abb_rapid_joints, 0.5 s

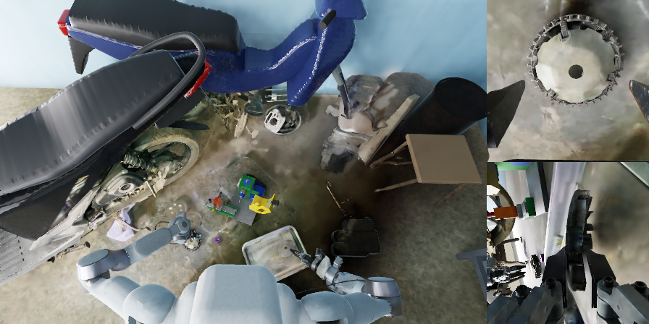R joints -46 37 -67 54 130 -8 -60, 274 -268 62, 52 75 -41, -24 -34 -91, 15. L joints 30 -37 48 -92 -122 27 -52, 317 268 68, 0 0 -100, 18 -98 0, 90. Camera 58 -6 1557, 44 0 -90, 2 -100 1
T_ROB_R: MoveAbsJ [-46.2,37.2,-67.1,54.0,130.3,-7.7,-60.0], vmax, fine, tool0;
T_ROB_R: g_MoveTo 14.9;
T_ROB_L: MoveAbsJ [30.2,-36.6,48.3,-91.9,-121.7,27.2,-52.2], vmax, fine, tool0;
T_ROB_L: g_MoveTo 89.8;

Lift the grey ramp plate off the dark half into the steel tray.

T_ROB_R: MoveAbsJ [-46.2,37.3,-67.0,53.9,130.3,-7.7,-60.0], vmax, fine, tool0;
T_ROB_R: g_MoveTo 0.0;
T_ROB_L: MoveAbsJ [32.6,-38.2,45.8,-89.5,-128.3,17.6,-54.9], vmax, fine, tool0;
T_ROB_L: g_MoveTo 90.8;
